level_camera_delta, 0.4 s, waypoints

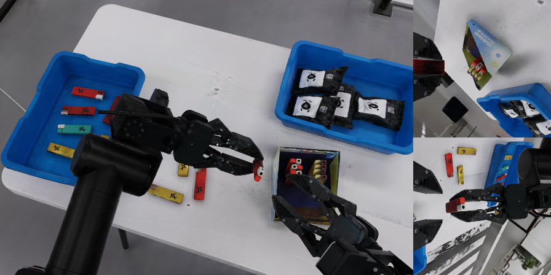R 139 662 222, -54 39 75, 51 -55 66, 42. L 84 693 290, 84 53 -9, 47 -64 61, 23. Camera 874, 0 90 44, 100 0 0

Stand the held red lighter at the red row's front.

R482506519502496498501 L522508488488503500489
